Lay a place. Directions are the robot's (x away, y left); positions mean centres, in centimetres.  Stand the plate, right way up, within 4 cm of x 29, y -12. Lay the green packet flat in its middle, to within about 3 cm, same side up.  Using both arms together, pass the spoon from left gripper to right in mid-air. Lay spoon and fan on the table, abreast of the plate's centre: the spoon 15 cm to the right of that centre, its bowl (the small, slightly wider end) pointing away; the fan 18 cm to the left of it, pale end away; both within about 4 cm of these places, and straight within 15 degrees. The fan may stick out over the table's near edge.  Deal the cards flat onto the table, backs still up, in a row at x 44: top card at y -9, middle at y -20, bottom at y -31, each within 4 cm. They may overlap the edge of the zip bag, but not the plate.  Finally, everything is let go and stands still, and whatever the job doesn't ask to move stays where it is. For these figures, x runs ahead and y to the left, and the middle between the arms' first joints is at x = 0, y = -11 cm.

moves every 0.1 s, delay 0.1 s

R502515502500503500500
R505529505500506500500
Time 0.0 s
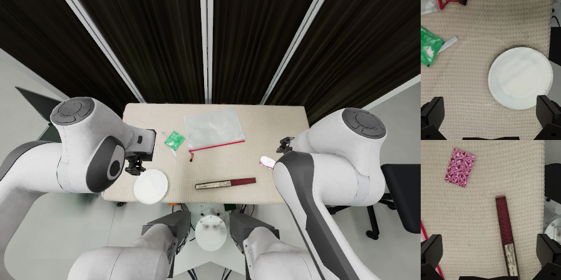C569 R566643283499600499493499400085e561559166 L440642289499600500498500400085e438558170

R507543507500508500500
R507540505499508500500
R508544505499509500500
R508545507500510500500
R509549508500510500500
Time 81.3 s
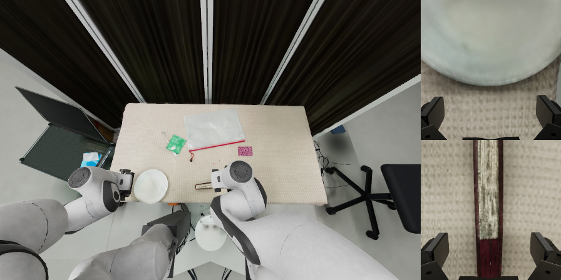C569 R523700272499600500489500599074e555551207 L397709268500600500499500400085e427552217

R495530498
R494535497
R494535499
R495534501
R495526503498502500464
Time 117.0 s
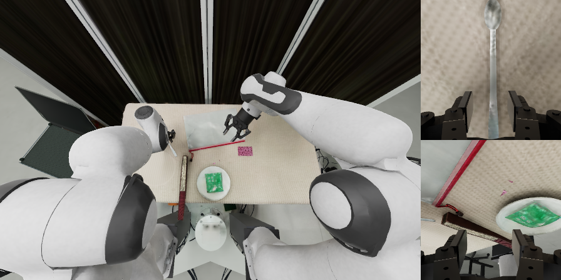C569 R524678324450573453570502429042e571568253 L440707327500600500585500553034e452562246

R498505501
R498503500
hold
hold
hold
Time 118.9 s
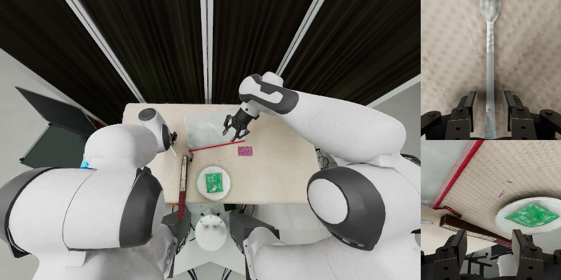C569 R523679324451573452570500429042e571570254 L442713326501600497584500554026e454565250

L497508506503500502500
L497508506503500502500
L496510505503500502500
L496510505503500502494
L496510505503500502494
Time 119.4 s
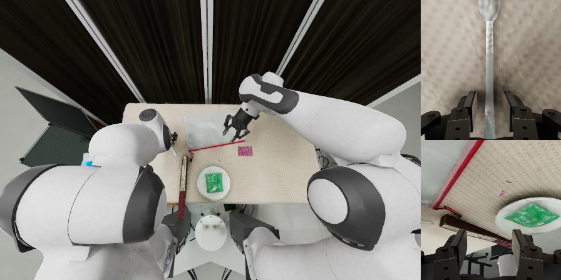C569 R523679324451573452570500429042e571570254 L442714326502600497584500554025e454566251

L496508505503501503500e503505506
L495509504503501503500
L495509504503501503500
L495509504503501503500
L495509504503501503500
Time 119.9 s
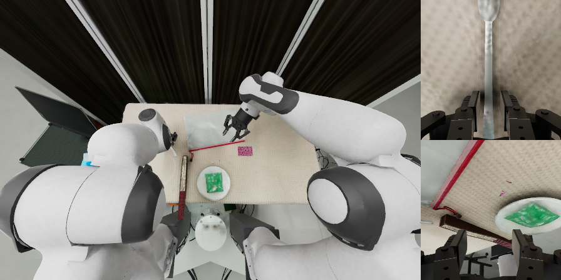C569 R523679324451573452570500429042e571570254 L442714326503600497584499554020e454566251

L495509504503501503500
L495509504503501503500
L495509504503501503500
L495509504503501504487
L495509504503501504487
L496509504503501504482
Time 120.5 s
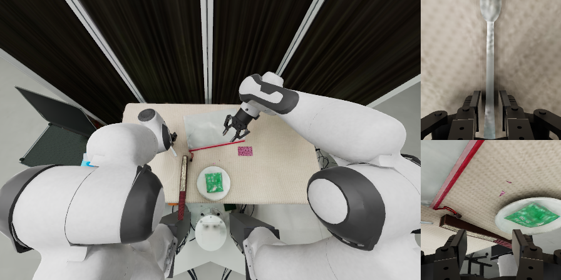C569 R523679324451573452570500429042e571570254 L441714326503600497584499555010e453566251

L499507505503502504490e506505505
L499507505503501504490
L499507505503501504490
L499507505503501504490
L499507505503501504490
L499505504503501504490
L499504504503501504490
L499493499503501504490
L499483493503501504490
L503470487503504504490
L507459480503505503490
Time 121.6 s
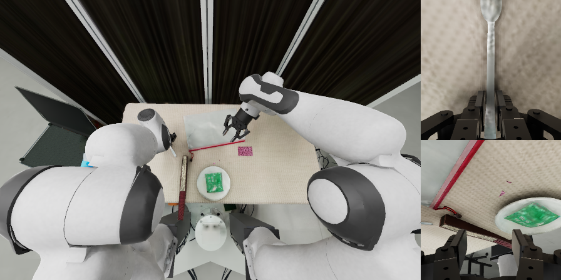C569 R523679324451573452570500429042e571570254 L441713326502600497585500553010e453565250

L522459478503511501490
L535463477502517500490
L532474479501514499490
L534480481501517500490
L536484483500520501490
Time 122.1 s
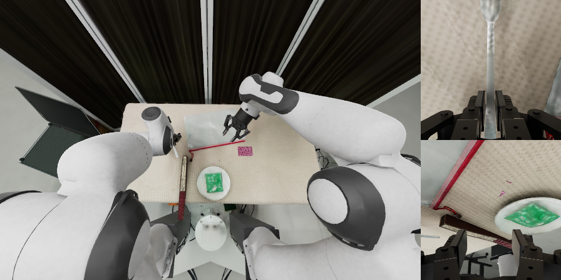C569 R523679324451573452570500429042e571570254 L451702322501600500593500537010e451559240

L528488485500517501490
L533487486501519500490
L536486487501522500490
L528487488501518500490
L532486487500519500490
